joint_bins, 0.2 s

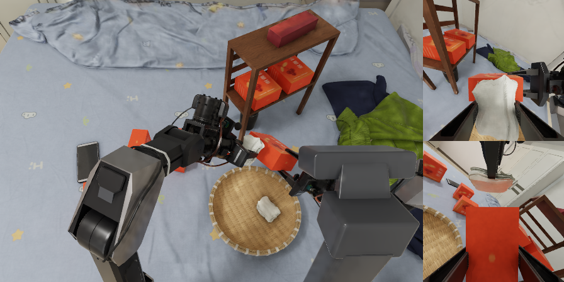R joints 51 104 -29 -75 -20 -59, 337 -33 232, 80 52 -30, 54 -42 73, 49. L joints -30 90 -74 17 -23 16, 345 74 285, 25 -73 -64, -80 -53 28, 44. Camera 0 194 876, 53 -4 -85, -4 -100 2

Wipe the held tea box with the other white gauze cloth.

128 128 128 128 128 128 13 126 130 128 125 129 127 0
